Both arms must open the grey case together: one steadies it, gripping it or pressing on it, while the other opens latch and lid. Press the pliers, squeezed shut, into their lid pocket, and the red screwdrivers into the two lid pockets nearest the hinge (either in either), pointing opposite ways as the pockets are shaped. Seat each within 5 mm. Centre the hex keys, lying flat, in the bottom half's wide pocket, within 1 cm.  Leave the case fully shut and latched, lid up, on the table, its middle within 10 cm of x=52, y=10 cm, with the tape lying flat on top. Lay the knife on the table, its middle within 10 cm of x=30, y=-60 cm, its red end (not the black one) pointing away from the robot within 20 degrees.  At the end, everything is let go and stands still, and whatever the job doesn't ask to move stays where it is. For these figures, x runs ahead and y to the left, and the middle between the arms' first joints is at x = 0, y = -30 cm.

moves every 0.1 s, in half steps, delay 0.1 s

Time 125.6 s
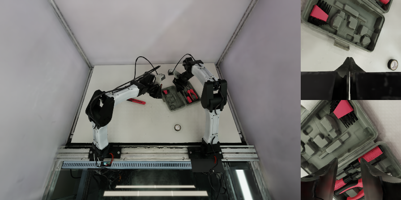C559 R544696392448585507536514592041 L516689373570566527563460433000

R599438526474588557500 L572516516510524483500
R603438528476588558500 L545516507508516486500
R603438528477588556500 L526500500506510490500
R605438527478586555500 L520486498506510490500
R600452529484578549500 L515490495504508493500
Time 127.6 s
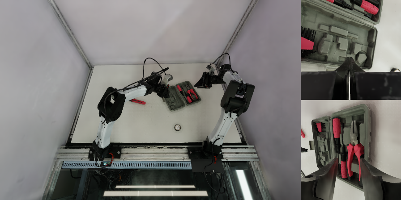C559 R577692397432560543572565523041 L527694375578559519550458424000

R501496503
hold
hold
R498502496
hold
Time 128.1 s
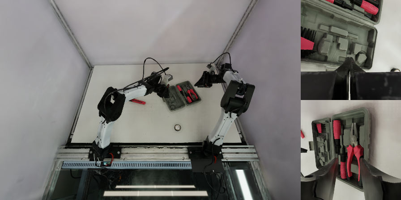C559 R577691397432559543572564525041 L527694375578559519550458424000

hold
hold
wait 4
R501510503 L502508504
R503516507 L506516506501498498500
R506528513 L511528509
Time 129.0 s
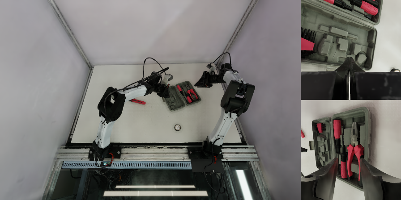C559 R577691397432560543572564525041 L528694376579559519550458424000

R508538517500498500500 L513536510
R509548520 L513542510503496499500
R509560520 L512544507
R506570513 L509540505
R504570509 L506542501
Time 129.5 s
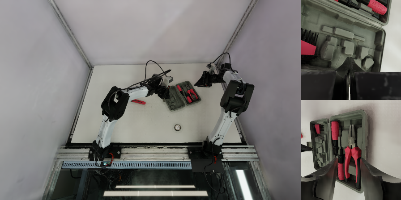C559 R578693399432559543573563526041 L529701377578559520550459424000

R503564507 L499550494
R502562501 L490560486
R499560497493500503500 L482564480
R497560493491500504500 L480558479496498502500
R489556491491500504500 L482550480494498506500
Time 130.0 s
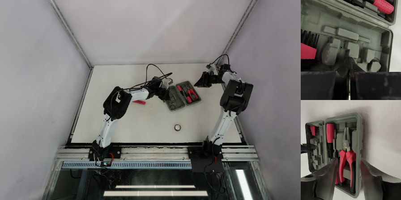C559 R578695401433559545573562528041 L530706378580556522549460423000

R480552487491502504500 L479550477490498508500
R467550482491502504500 L477552476489496510500
R457542478491502504500 L477550476489496510500
R454526483493502503500 L477550476488496512500
R460510489 L475552475488498512500
